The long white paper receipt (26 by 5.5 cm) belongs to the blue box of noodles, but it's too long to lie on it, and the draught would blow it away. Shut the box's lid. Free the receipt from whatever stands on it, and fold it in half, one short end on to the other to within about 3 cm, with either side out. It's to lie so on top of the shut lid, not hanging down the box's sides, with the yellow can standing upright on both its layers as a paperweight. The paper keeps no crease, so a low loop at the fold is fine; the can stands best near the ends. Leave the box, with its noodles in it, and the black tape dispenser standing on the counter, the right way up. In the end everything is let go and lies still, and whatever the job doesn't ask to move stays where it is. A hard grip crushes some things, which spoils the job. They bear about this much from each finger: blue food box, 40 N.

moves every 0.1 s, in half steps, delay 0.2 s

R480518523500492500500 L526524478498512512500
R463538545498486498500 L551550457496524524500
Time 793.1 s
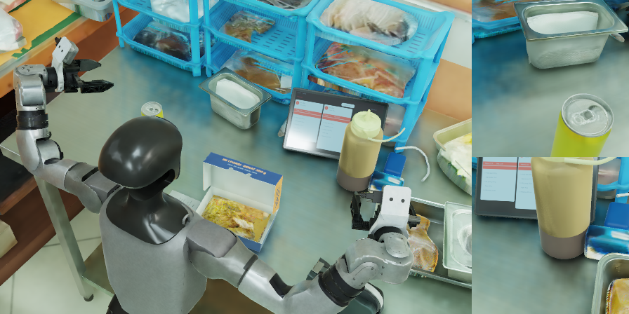C548 R568717421506527596600506493081e531729372 L426721515585529544548494412082e396732461

R436556571496474497500 L562562437494538538500
R424564585495470495500 L560562428493546545500
R418568587495462495484 L542550436491546545500e490464484
R417568580495458495484e497536518 L529538442494544542500e492454489
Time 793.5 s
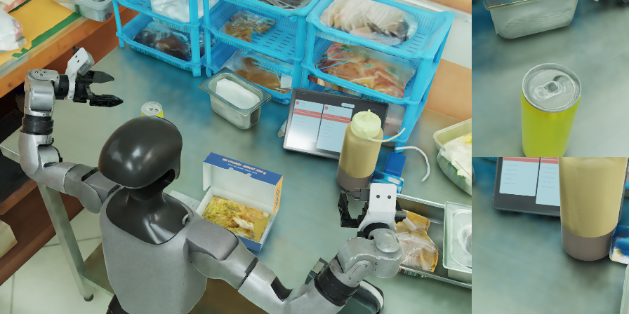C548 R562724429497528596600505502081e531735374 L434729507585543530535497406082e395733460

R419564568495450493463e500522516 L519520458496534528500
R418560562497444493470 L515504470502526516500
R428552550497446493460 L508498485503514509500
R437546541497450495472 L503498494501506504500
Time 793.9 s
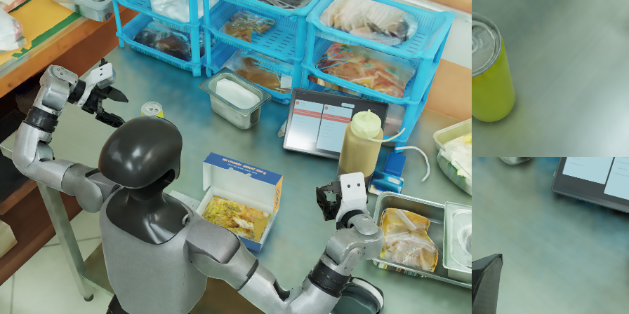C548 R548736443474532591596503527047e531742377 L439737498576564507512498401082e394728458

R455536528497462495473
R466528521496472497485 Le496484489
R482516509498484498500e505492505 Le496484489
R491506505500492498500e502490498 L500490502
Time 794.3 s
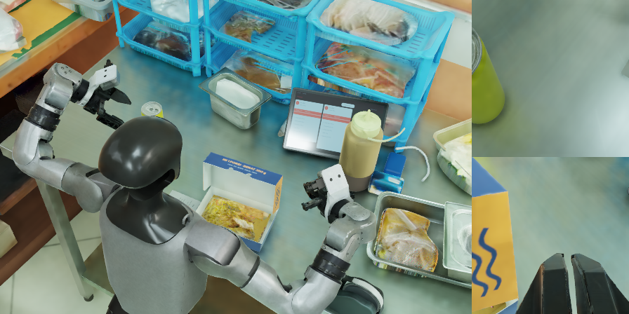C548 R538743450450534580585502553001e533744382 L439737496574567503507497400082e394726458

R498496502 L501486504507500495500
R497492504 L500498502
R500492502 L498502502
R500490502
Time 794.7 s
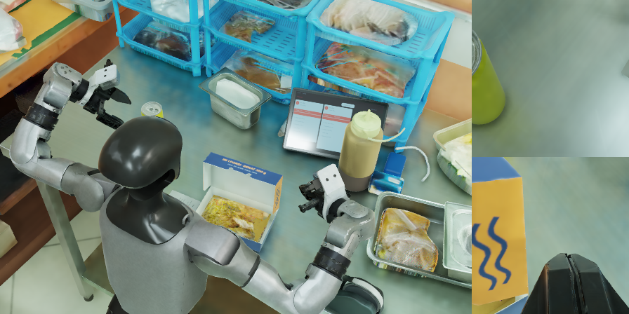C548 R536746450446536576582502557000e534743383 L440736496574567504506499400082e394725457

R500492502
R500494502
hold
hold
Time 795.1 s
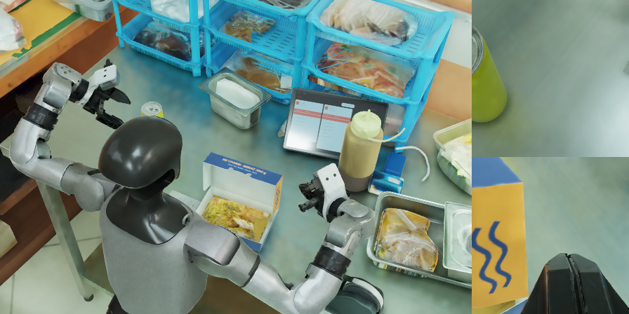C548 R536745450446535576582502558000e534743383 L439736496574567504507499400082e393724457

hold
R479508468498490490514
R455520438493480479509
R427530408487466466515
R414528400488458458510e458472417
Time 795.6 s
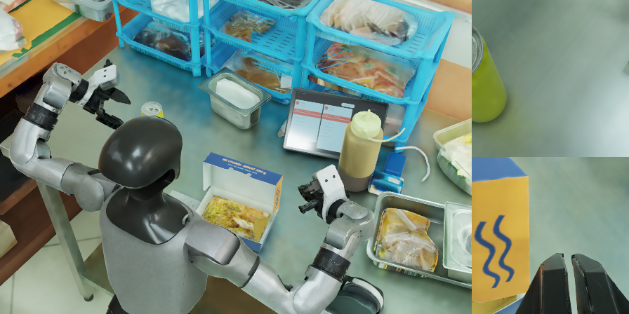C548 R535746447445538575581500559006e532742380 L439736496574567504507499400082e393724457

R402540424487454453511e466466434
R394546455489452454506
R391550496492456458500
R401560515490464462500
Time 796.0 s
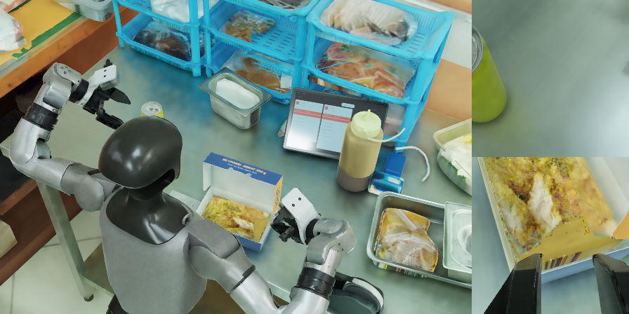C548 R520753432440558556563491577022e527738368 L439736496574567504507499400082e393724457

R422556518488476474500
R442548509488484486500e527460533
R469534501490494497500e514472516
R484520496491500503500
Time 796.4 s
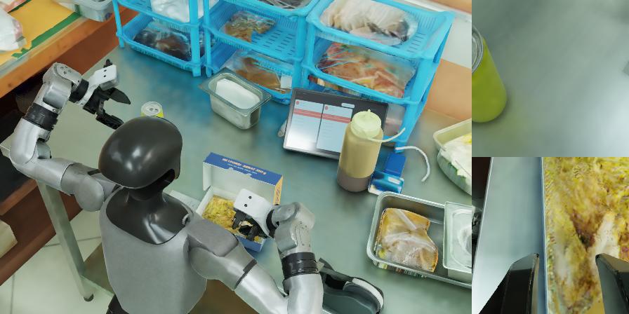C548 R504760435445573541541480589023e530733371 L439736496574567504507499400082e393724457

R492508497497502506500
R498506498
R500506498
R500506498
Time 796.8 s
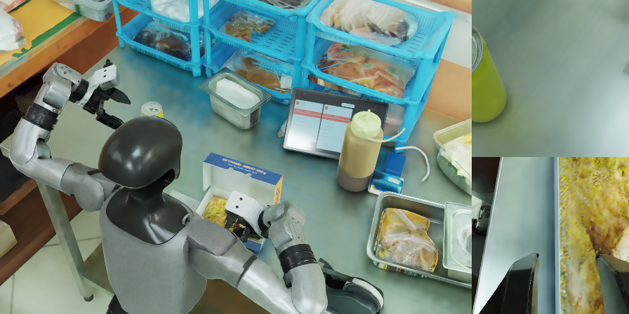C548 R501762435445575538538482591023e532730373 L439736496574567504507499400082e393724457

R500504498
hold
hold
hold
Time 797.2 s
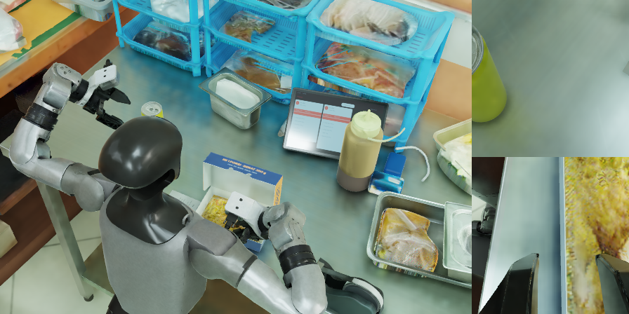C548 R501763435444574537539484591023e532730373 L439736496574567504507499400082e393724457

hold
R491514507
R482526513
R473538516498500500492
R467546515496500501492
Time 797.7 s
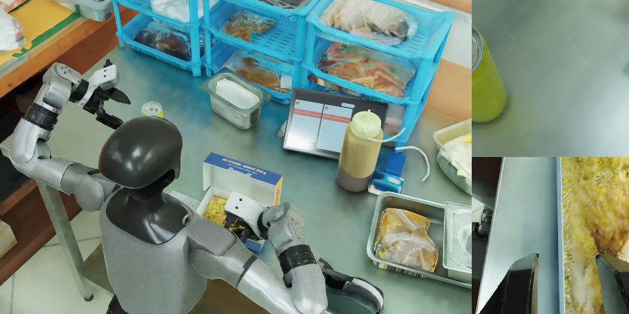C548 R500764436445574538539483590023e532731374 L439736496574567504507499400082e393724457

R474540510494500501493
R479532503e509512522
R490520497e505498509
R495510495
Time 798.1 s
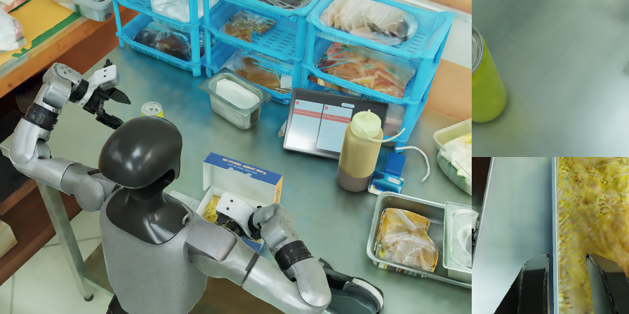C548 R496770439444574538539483590015e534735379 L439736496574567504507499400082e393724457

R497504495498500500486
R498500498500498498486
hold
hold
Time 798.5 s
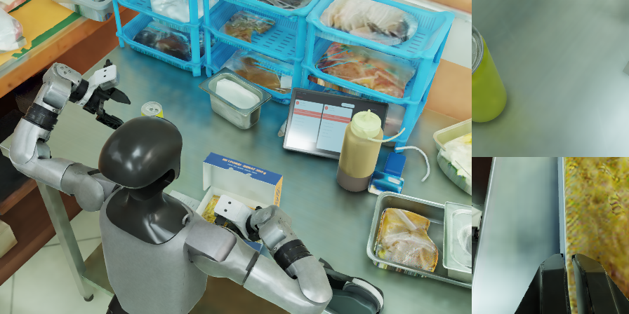C548 R495772439444574537540484590003e535735380 L439736496574567504507499400082e393724457

hold
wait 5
R500490500
R500482500
R500472502
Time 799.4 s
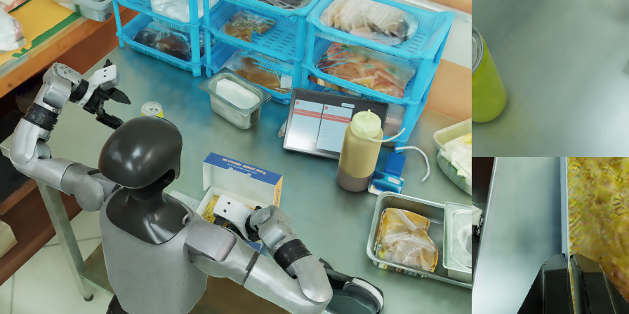C548 R495771439445575537539484591002e535734380 L439736496574567504507499400082e393724457

R497466504
R497468508506500503499
R497472510508500503499
R498482510506500503499e502482500
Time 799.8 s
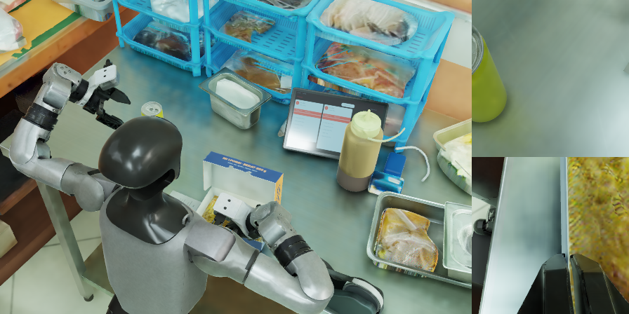C548 R495769438446577534539487591002e535732380 L439736496574567504507499400082e393724457

R498486510506500501499e502484500
R497490510508500501499
R495490509508500503499
R496490512508500503499
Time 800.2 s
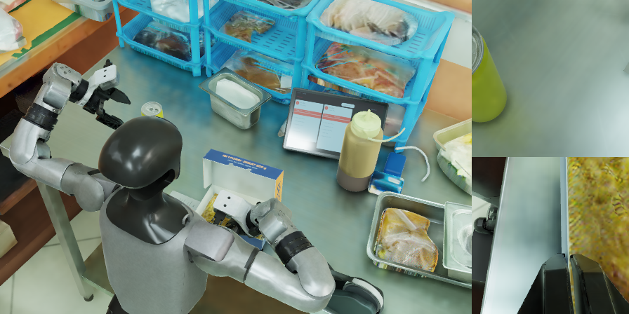C548 R496767437446577534539487591002e536729380 L439736496574567504507499400082e393724457

R498490512508500503499
R498492510506500503499
R499494506
R499496504
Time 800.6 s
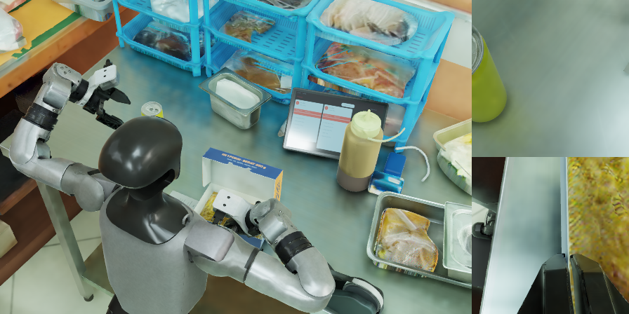C548 R495766438445576535539486591002e536729380 L439736496574567504507499400082e393724457

hold
hold
hold
hold
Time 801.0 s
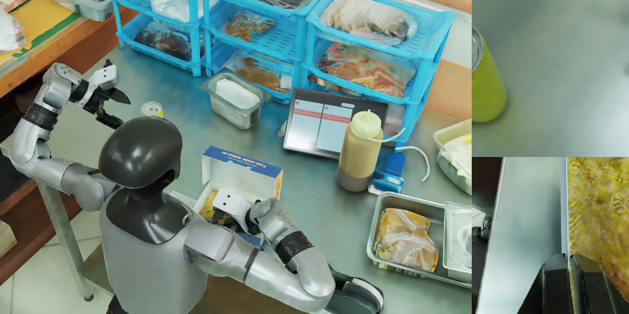C548 R495766439445575536539485591002e536730382 L439736496574567504507499400082e393725457

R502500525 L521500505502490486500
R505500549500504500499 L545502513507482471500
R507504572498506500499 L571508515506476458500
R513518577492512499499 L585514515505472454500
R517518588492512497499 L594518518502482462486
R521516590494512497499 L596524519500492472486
